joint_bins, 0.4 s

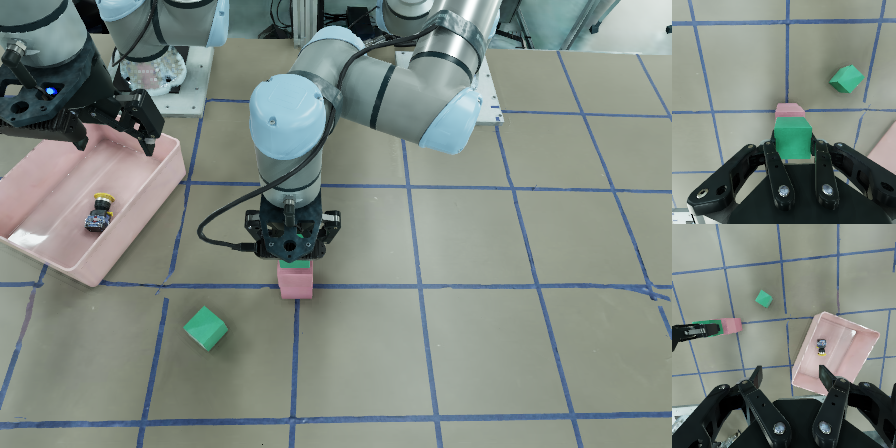R joints 90 -91 91 -89 -90 4, 482 -241 323, -4 1 -100, -8 -100 0, 87. L joints -113 -116 -83 -71 90 -24, 549 -6 167, 0 0 -100, 0 -100 0, 48. Camera 865 17 797, -49 6 -87, 2 100 6

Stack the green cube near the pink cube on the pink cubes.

128 128 128 128 128 128 254 128 126 125 133 128 128 26
